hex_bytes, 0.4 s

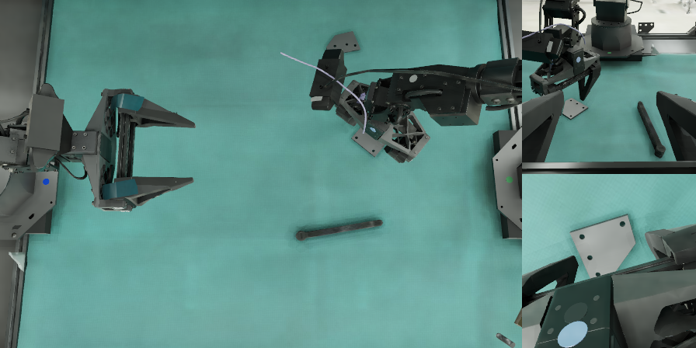R 178 783 227, 0 100 1, -77 -1 64, 64. L -109 564 143, 100 4 -1, -1 -1 -100, 65. Camera 805, -2 98 20, 100 2 0

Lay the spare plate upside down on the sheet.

7FA800800800800800000800800800800800800000
